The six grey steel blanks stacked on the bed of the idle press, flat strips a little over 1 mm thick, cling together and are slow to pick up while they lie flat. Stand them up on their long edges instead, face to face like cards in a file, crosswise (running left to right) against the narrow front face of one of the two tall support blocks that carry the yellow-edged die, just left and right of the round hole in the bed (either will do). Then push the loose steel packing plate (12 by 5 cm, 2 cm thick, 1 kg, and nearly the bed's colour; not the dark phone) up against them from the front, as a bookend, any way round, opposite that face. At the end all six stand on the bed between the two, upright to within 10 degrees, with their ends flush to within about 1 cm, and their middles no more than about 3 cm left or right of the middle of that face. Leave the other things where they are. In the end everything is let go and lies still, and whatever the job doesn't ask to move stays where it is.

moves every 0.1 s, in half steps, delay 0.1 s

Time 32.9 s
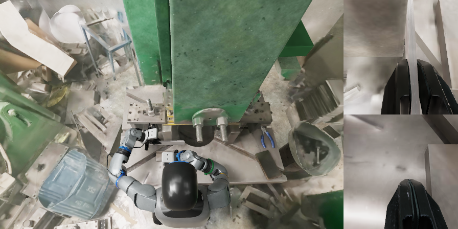C562 R486760316429570497497502600000e552741303 L481755345576565499501498400007e437721300

R502510506e510496502 L500506500
R502508506e510494504 L500508500
R502504498 L500512500
L500512498
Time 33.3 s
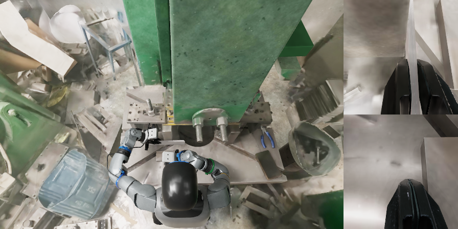C562 R486762317430571499499501600000e553740303 L481755345576565500501499400007e438721300

L498514498
L498516496
L496516496
L496518496
